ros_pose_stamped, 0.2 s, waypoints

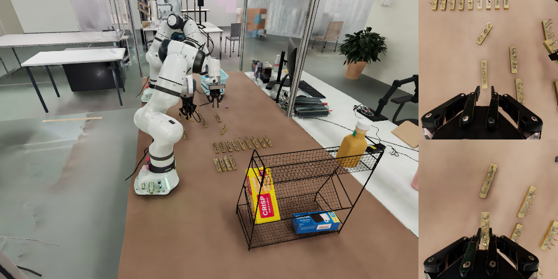R 197 41 68, 1 2 -100, 92 40 2, 22. L 422 144 85, -1 -29 -96, -100 2 1, 34. Camera 41 -1402 865, 17 81 -57, 98 -21 0
right_pose: {position: {x: 0.1970, y: 0.0413, z: 0.0681}, orientation: {x: -0.548, y: -0.837, z: -0.013, w: 0.002}}
right_gripper: {position: 0.0223}
left_pose: {position: {x: 0.4218, y: 0.1444, z: 0.0853}, orientation: {x: 0.693, y: -0.706, z: 0.101, w: 0.107}}
left_gripper: {position: 0.0343}

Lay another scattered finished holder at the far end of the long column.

right_pose: {position: {x: 0.2598, y: -0.0174, z: 0.0765}, orientation: {x: -0.562, y: -0.827, z: 0.004, w: 0.001}}
right_gripper: {position: 0.0005}
left_pose: {position: {x: 0.4217, y: 0.1444, z: 0.0853}, orientation: {x: 0.693, y: -0.706, z: 0.101, w: 0.107}}
left_gripper: {position: 0.0336}
